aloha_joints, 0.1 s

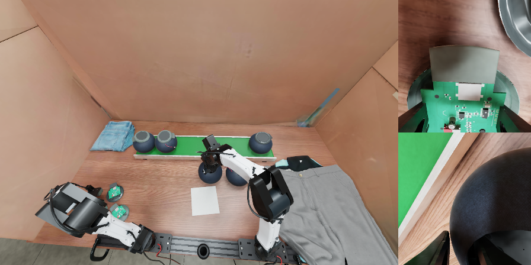R joints 33 110 80 -37 -5 82, 375 6 95, 29 28 -91, -68 -61 -40, 23. L joints 71 106 63 -47 -1 60, 106 542 21, -1 0 -100, 18 -98 -1, 56. Camera -46 13 850, 64 5 -76, 6 -100 -1
[1.232, 1.857, 1.098, -0.812, -0.020, 1.039, 0.59, 0.570, 1.922, 1.400, -0.646, -0.085, 1.432, 0.25]

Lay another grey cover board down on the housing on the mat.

[1.234, 1.866, 1.091, -0.821, -0.011, 1.049, 0.49, 0.575, 1.931, 1.396, -0.644, -0.081, 1.434, 0.11]
